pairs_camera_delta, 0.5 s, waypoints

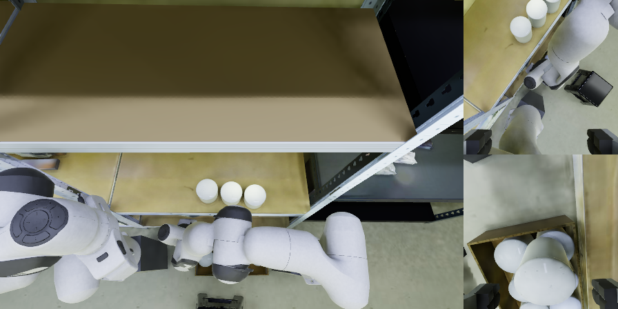R -197 450 1270, 33 43 84, 15 -90 40, 77. L -279 208 615, 1 39 92, 58 75 -33, 78. Camera 1092, 1 -41 -91

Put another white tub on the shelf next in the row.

R: position x=+1 y=-1 z=-2 grip=-12 | L: position x=+0 y=+0 z=+0 rotation rx=+0.0 ry=-0.1 rz=+0.0
